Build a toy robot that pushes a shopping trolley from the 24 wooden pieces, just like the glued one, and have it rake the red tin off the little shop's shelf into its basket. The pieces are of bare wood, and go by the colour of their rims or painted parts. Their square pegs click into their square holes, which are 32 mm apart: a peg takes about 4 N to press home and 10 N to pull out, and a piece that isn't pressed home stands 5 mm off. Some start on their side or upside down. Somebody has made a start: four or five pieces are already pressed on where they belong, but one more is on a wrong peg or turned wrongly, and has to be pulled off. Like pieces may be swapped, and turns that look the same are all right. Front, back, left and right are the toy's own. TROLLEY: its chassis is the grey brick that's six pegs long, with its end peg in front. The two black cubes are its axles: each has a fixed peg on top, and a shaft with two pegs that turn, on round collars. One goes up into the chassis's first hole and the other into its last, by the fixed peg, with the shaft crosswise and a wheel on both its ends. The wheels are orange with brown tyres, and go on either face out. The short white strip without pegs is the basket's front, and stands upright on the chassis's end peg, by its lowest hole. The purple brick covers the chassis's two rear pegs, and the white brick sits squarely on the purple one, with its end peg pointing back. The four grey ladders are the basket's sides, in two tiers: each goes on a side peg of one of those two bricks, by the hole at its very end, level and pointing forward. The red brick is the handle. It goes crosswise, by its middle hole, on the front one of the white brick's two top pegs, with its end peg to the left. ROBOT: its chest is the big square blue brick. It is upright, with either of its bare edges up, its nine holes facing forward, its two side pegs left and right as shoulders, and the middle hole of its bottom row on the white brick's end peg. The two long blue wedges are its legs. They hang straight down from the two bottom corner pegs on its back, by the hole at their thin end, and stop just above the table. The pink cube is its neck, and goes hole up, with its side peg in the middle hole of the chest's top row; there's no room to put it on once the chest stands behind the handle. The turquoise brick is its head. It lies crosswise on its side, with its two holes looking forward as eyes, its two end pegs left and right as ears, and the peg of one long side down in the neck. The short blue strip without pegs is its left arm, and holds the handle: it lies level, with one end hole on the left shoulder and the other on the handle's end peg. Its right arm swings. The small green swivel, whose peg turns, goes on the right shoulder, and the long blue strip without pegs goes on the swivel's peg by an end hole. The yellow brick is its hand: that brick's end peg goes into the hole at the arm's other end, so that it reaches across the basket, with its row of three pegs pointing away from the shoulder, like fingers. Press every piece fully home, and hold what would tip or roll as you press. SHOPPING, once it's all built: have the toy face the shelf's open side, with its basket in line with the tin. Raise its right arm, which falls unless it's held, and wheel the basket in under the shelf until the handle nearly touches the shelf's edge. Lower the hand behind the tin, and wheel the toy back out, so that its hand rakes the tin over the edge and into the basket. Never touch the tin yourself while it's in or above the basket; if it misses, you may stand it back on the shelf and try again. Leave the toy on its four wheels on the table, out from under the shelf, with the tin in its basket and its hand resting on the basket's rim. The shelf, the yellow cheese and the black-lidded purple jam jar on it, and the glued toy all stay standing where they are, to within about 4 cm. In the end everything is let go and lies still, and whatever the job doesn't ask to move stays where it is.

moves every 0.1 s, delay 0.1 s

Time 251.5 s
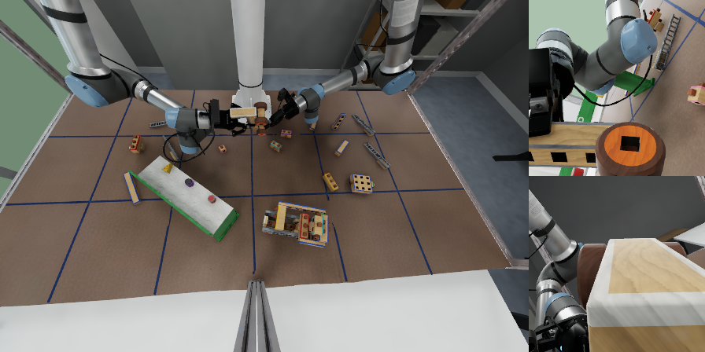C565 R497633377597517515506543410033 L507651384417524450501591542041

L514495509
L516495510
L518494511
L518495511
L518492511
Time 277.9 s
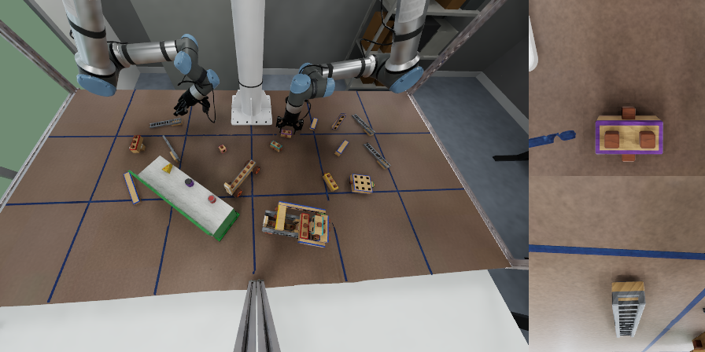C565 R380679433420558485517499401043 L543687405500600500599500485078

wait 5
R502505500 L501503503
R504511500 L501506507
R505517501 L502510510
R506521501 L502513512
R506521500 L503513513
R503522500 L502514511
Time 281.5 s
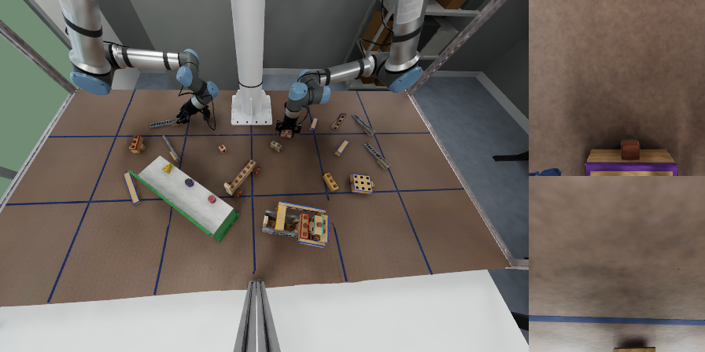C565 R376695433421559485518500402043 L544700410500600500599500485078

R496502499 L499504501
R497502499 L500503501
R498501499 L500502500
R498501499500501500460 L500501500500500500460
R499501499500501500460 L500501500500500500460
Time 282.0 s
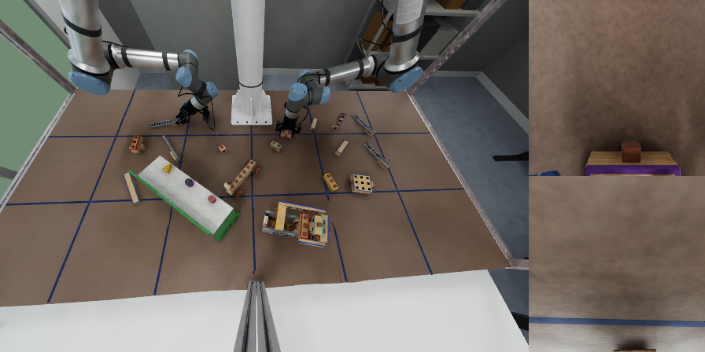C565 R376696433421559485518500402043 L544701410500600500599500485078

R499501499500501500460 L500501500500500500460
hold
R499500500500500500464 L500500500500500500460
R500500500500500500469 L500500500500500500460
R500500500500500500469 L500500500500500500460
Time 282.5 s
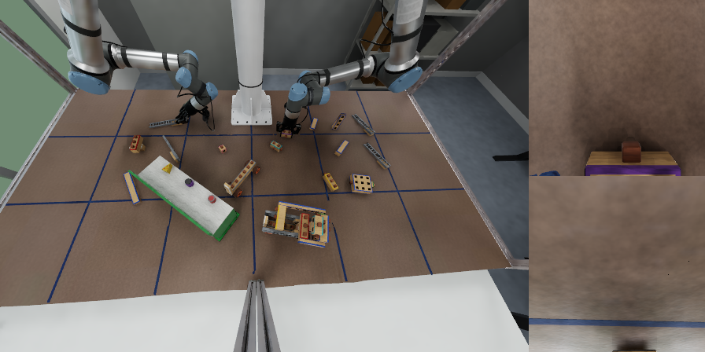C565 R375696432420559486517500401032 L544701410500600500599500485064

R500500500500500500469
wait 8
L500494500
L500488500
L500484500
R500491500 L498473499500497505490
R500483500 L496465498499495510490
R504470499498504496490 L490459495499492517490
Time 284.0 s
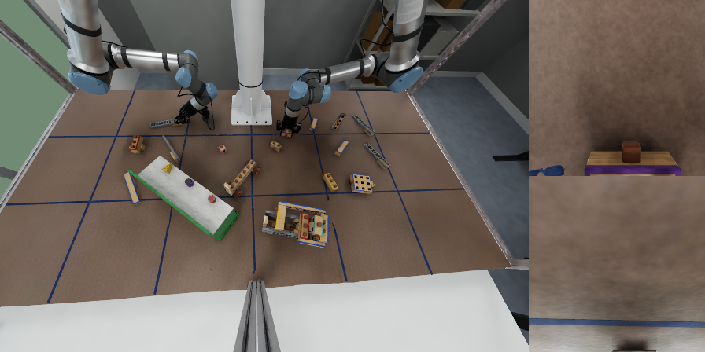C565 R375695432420559486517500401032 L544696410498600499599502486064

R507460498496508492490 L484456493499489523490
R517454495494512486490 L479456490499488526490
R524451491492516482490 L475457488499487528490
R526458490493515483490 L478464489499489524490
R525466491494514485490 L481471491499491520490
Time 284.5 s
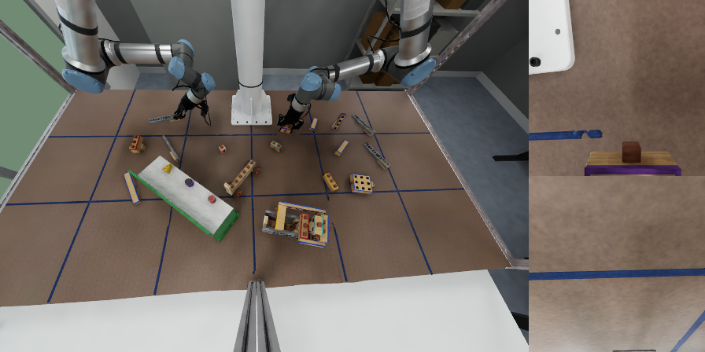C565 R379683431427567490507493400032 L538684407474596496597526497064

R522473492495512488490 L484477493499492516490
R520478493496510490490 L486482494499494514490
R519481493496509491490 L488484494500494512490
R517484494497507492490 L490487494500495510490
R517485494497507492490 L490488493500495509490
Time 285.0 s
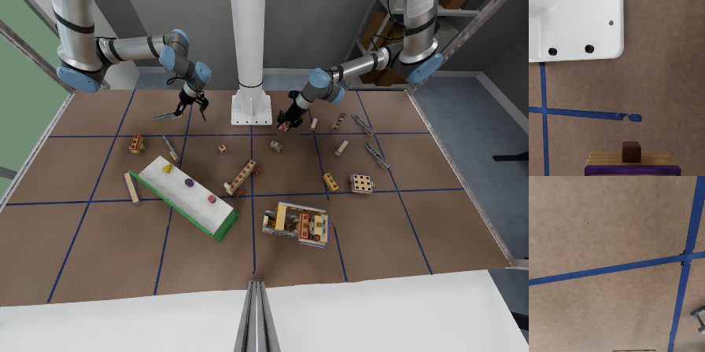C565 R386676429434575494494488401032 L534678405459591493591541504064

R518485493497507492490 L490488494499495509490
R519485493497507492490 L490488494499495509490
R519485493497507492490 L489488493499495510490
R520485493497508492490 L489488493499495510490
R519485493497507492490 L489489493500496510490
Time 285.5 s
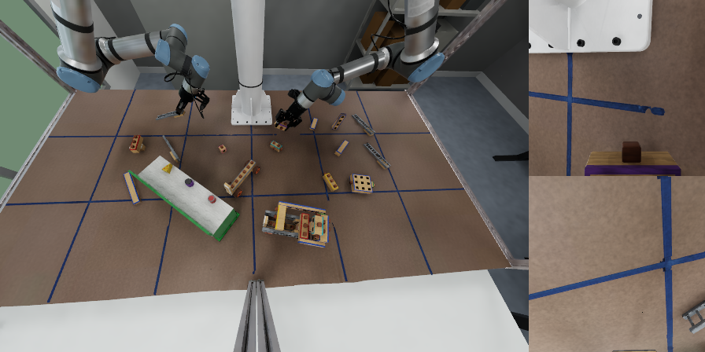C565 R391671427440580496487485402032 L530675403451587490586550508064

R519485493497507492490 L489489493500496509490
R519485493497507492490 L489488493499496509490
R520485493497507492490 L489488493499495509490
R520485493497507492490 L488488493499495509490
R521485493497507492490 L488488493499495510490
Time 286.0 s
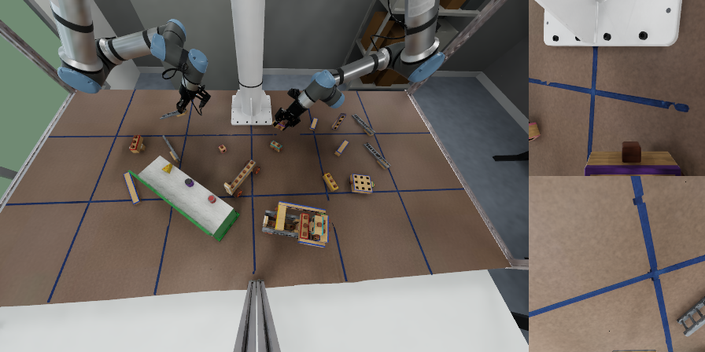C565 R396667424446584498478484404032 L527671401443581487581558512064

R521485493497507492490 L488488494500495510490
R517488494497506493490 L490490495500496508490
R516488494497506493490 L490490495500496507490
R517488494497506493490 L490490495500497507490
R518488493497506493490 L489490494499496508490
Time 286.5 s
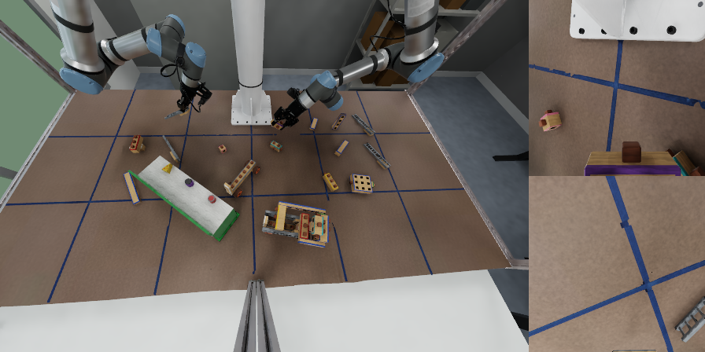C565 R402663423452588498471482406032 L524668399437576484575565515064

R519487493497507493490 L488489494499496509490
R520486493497507493490 L488489494499496509490
R520486493497507493490 L488489494499496509490
R518487494498506493490 L489490495500496508490
R518488493498506493490 L489490494500496508490
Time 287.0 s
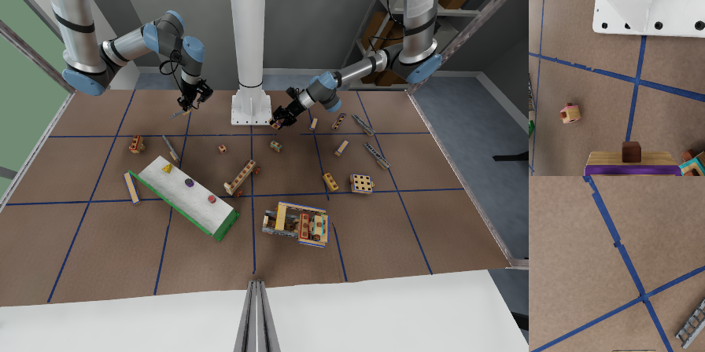C565 R407660421458591498464482409032 L520665398431570481568571518064

R518487493498506493490 L489490494500496508490
R519487493497506493490 L489490494500496508490
R520486493497506493490 L488489494499496508490
R521486492497506493490 L488489494499496508490
R521486492497506493490 L488489494499496508490
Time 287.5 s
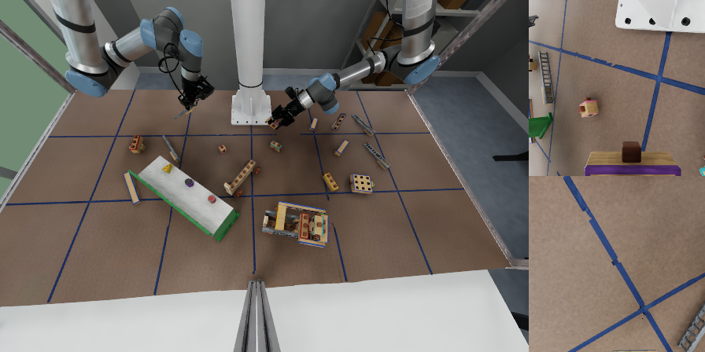C565 R413656418465594498456482412032 L517662396426563477560577520064

R520487492497506493490 L489490494499496508490
R519487493497506493490 L489490494500496508490
R520487493497506493490 L488490494500496508490
R520486493497506493490 L488489494500496508490
R520486492497506493490 L488489493500496508490
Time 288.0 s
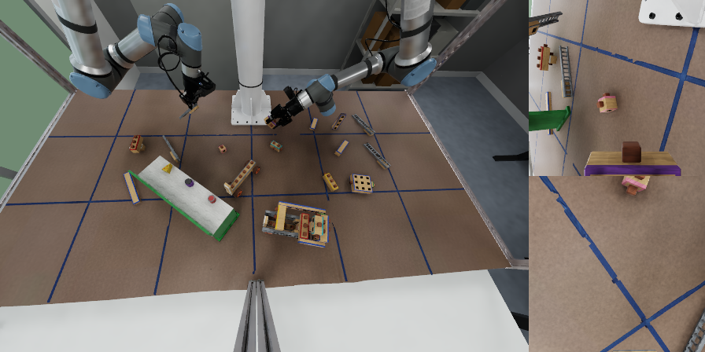C565 R418652416471596497451482415032 L514659394422558474553582522064

R521486492498506493490 L488489493499496508490
R521486492498506493490 L488489493499496508490
R521486492498506493490 L488489493499496508490
R516489494498505495490 L490491495500497507490
R516488494498505495490 L490491495500497507490
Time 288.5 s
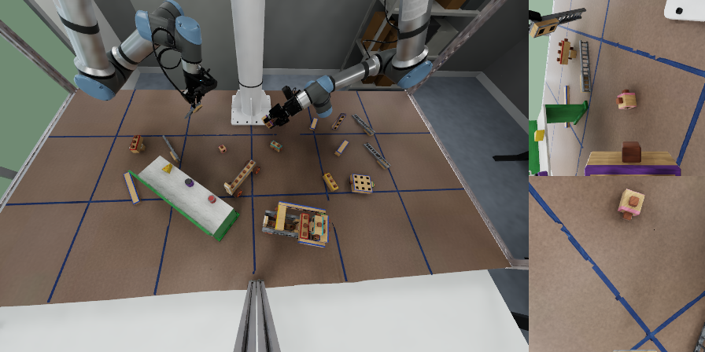C565 R424648414477597496444484418032 L510656392419551471545586524064

R517488494498505495490 L490491495500497507490
R518487493498505494490 L490491495500497507490
R519487492497506494490 L489490494499497507490
R520486492497506494490 L488490494499497507490
R520486492497506493490 L488489494499496508490
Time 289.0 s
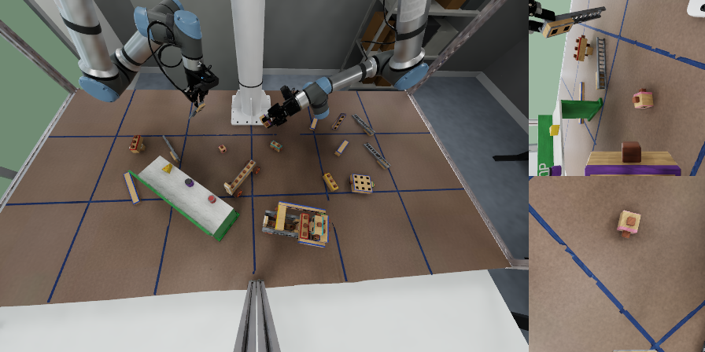C565 R429645412482598495439485422032 L507654390417545468538589525064

R521486492497506493490 L488489494499496508490
R518487493498505494490 L490490494500497507490
R518487493498505494490 L490490494500497507490
R518487493498505494490 L489490494500497507490
R519487492498505494490 L488490494500496507490
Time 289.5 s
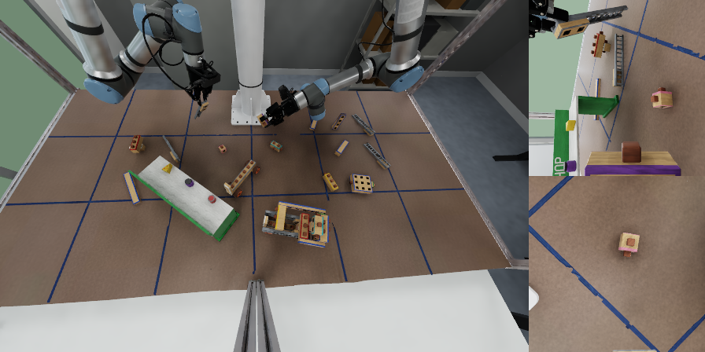C565 R435641410488599493434487426032 L504651389415538465531592526064

R520486492498505494490 L488489494500496507490
R520486492497505494490 L488489494499496507490
R521486492497505494490 L488489493499496508490
R521486492497505494490 L488489493499496508490
R519487492498505495490 L489490494500497507490
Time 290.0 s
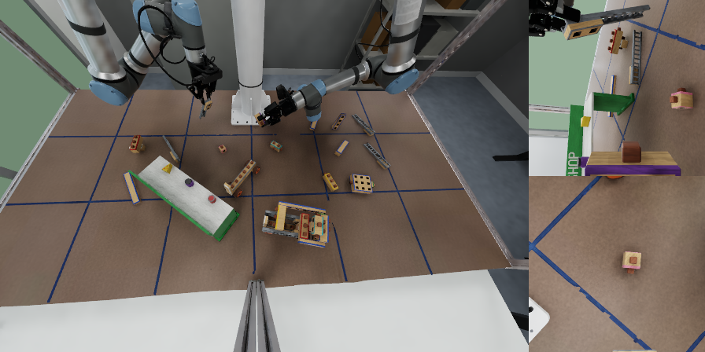C565 R441637408493599491430489429032 L500648387413532461522594526064

R518487492498505495490 L488489494500497507490
R518487492498505495490 L488489494500497507490
R518487492498505495490 L487488493500497507490
R519487492498505495490 L487488493499496507490
R520487492498505495490 L487488493499496508490
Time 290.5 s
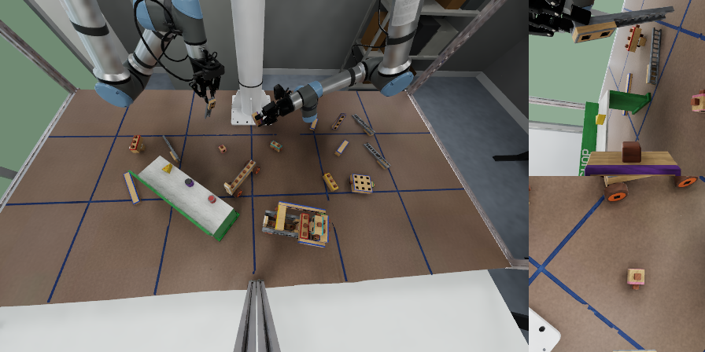C565 R446633406498599489426492433032 L497644385413525458515595527064

R520487492498505495490 L487487493499496508490
R520486492498505495490 L487487493500496508490
R518488492498504495490 L488489494500497507490
R530478488497507493490 L478479488499494512490
R543469483495510490490 L468469482499492517490
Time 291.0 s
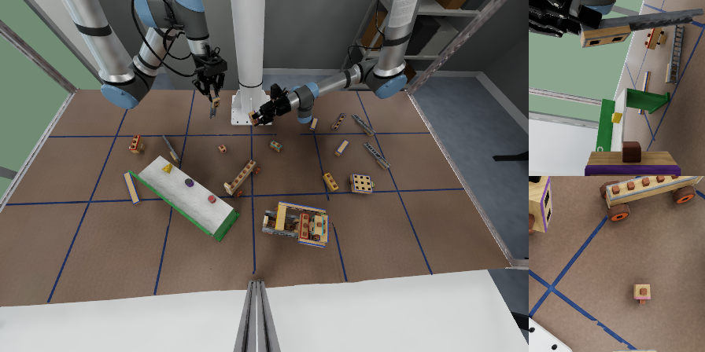C565 R452630403503599487423494437032 L493641383413518455506596527064

R549464481495510489490 L462462479499491519490
R550462480495510489490 L460459477499491519490
R537471485496507492490 L469468483499493515490
R524480490498505495490 L479478488499495510490
R513489494499503497490 L488487494500497506490
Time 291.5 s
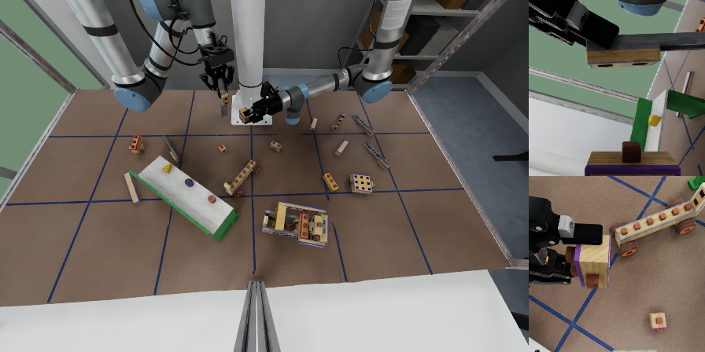C565 R465620398512598482417500445032 L482631377415502447486596525064

R506494496 L494494497500499503490
R503497498 L497497499
R502499499 L499498500
hold
hold
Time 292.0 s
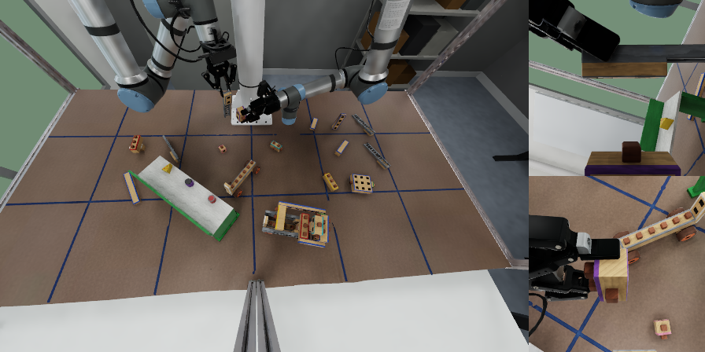C565 R467618398513597481416501446032 L481629376416500446484595525064

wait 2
R503504500
R506508499
R509511499
R510513499
R510513500
R509513499499500501490
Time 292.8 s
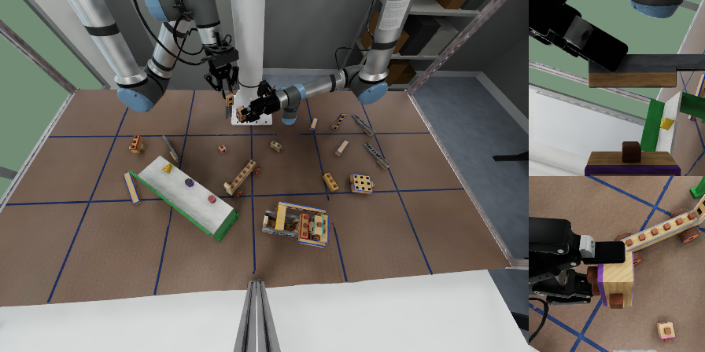C565 R469621397513597481416501446032 L481629376416500446484595525064

R508511498
R508510497
R507509497
R507508497
R507507497
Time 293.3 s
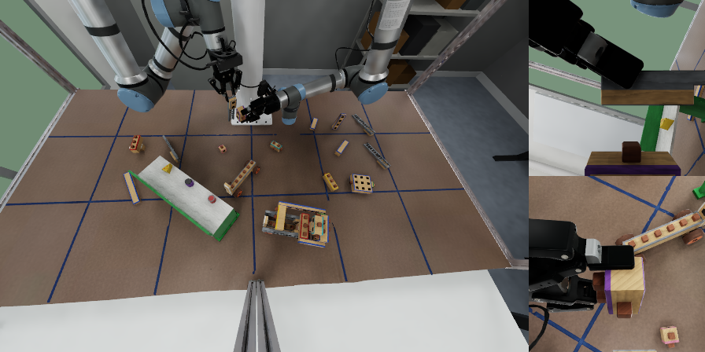C565 R472624396512597481416500446032 L481629376416500446484595525064

R505506498
R504505497
R504504496
R503503496
R503503496
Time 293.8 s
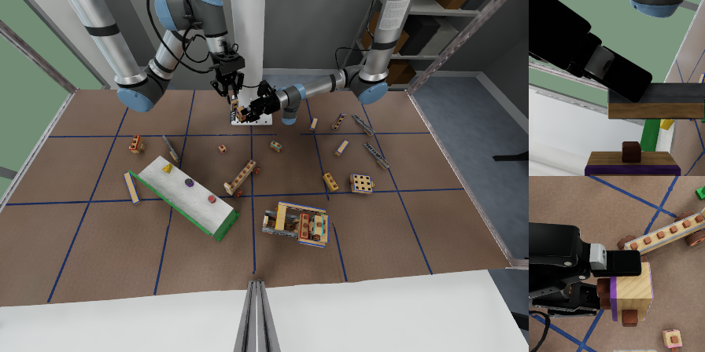C565 R474625395512597481416500446032 L481629376416500446484595525064

R503502496
R503502496
R503502496
R502502497
R502501497
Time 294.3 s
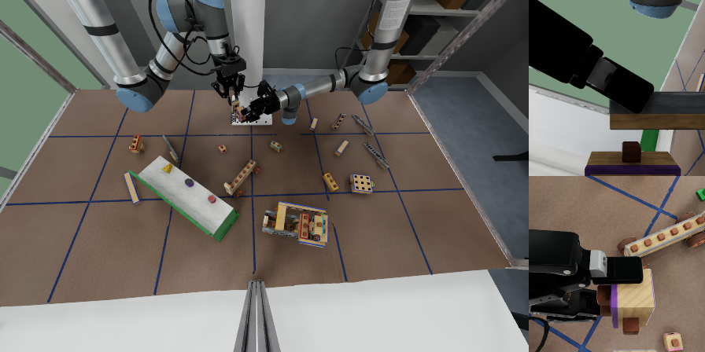C565 R474626394512597481416500446032 L481629376416500446484595525064

R502501497
R502501497
R502501497
R502501497
R502501497
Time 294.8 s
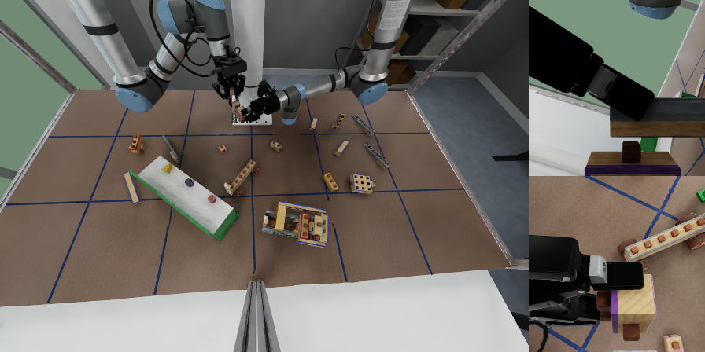C565 R475626393512597481416500446032 L481629376416500446484595525064

R502501497
R502501497
R501501498
hold
hold
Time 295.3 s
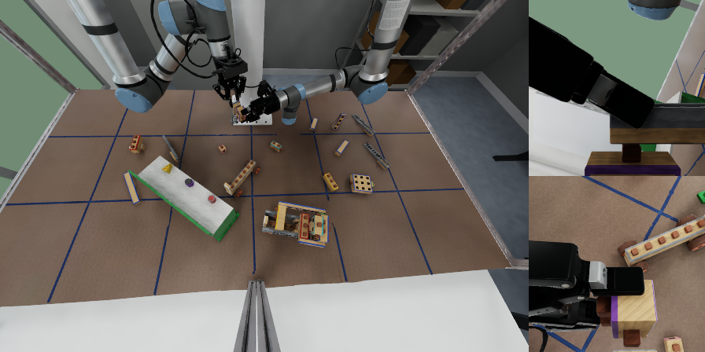C565 R476627392512597481416500446032 L481629376416500446484595525064

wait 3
R501500500
R501500499
R502500498
R502500498
R502500497
R502501497
R502501497
R502501497
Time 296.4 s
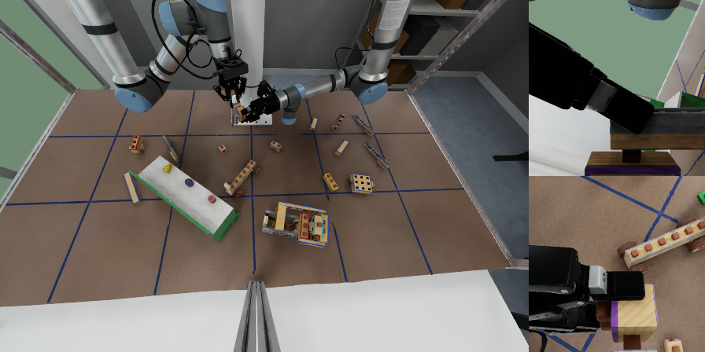C565 R476627391512597481416499446032 L481629376416500446484595525064

R502501497
R502501498
hold
hold
hold
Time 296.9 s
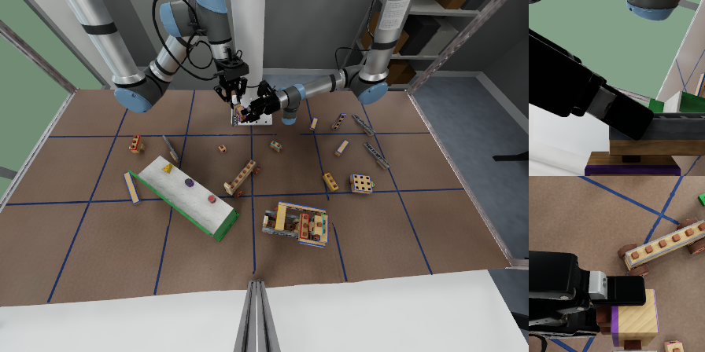C565 R477627391512597481416500446032 L481629376416500446484595525064

hold
R500500499
R501500498
hold
R501500498
R501500498
R502501497
R502501497
R502501497
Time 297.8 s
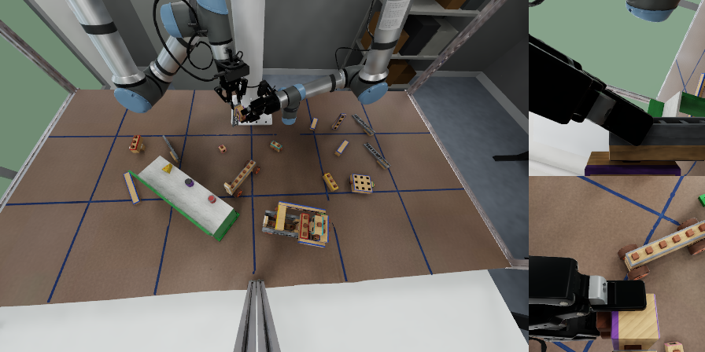C565 R477627390512597481416500446032 L481629376416500446484595525064

R502501497
R502501497
R502501497
R502501497
R501500498
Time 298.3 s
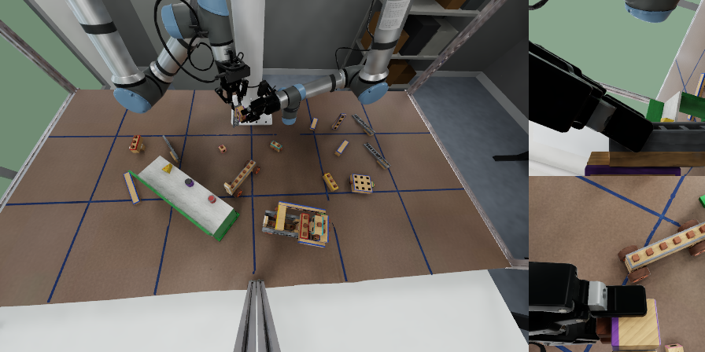C565 R478628389512597481416500446032 L481629376416500446484595525064

hold
hold
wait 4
L499500501500500500514
L499500501500500500510
L499500501500500500510
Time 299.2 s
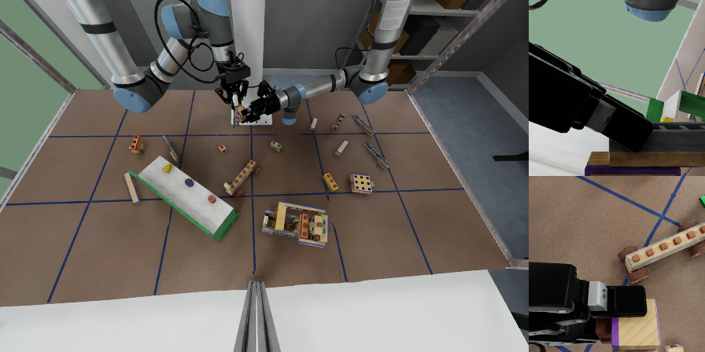C565 R478628389512597481416500446032 L481629376416500446484596525064

L499500501500500500510
L499500500500500500508
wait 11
L505500504
L510500507
L515500510
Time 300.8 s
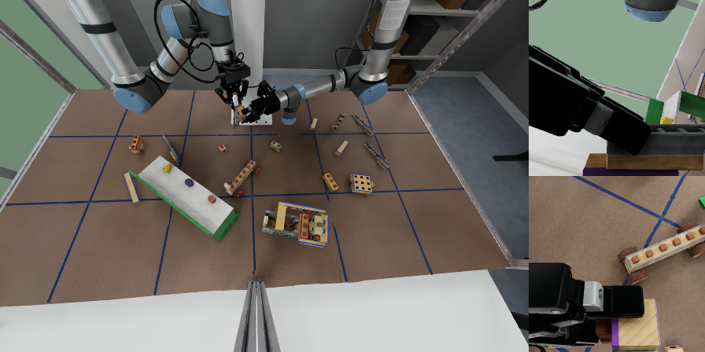C565 R478628389512597481416500446032 L481629376416500446484596525074

L518499513499500499500
L520499514498500498500
L521499514497500497500
L520499513497500497500
L519499512493500491500
